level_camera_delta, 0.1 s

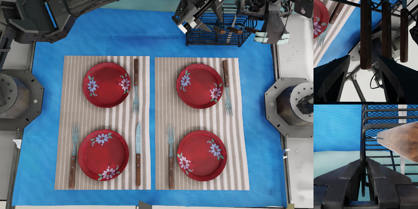R 325 675 431, 0 98 21, -100 0 1, 2. L 175 594 361, 63 75 -20, 70 -44 56, 32. Camera 799, 3 98 21, 100 -3 0

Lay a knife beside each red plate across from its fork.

R500500500500500500498 L506506498500500500501
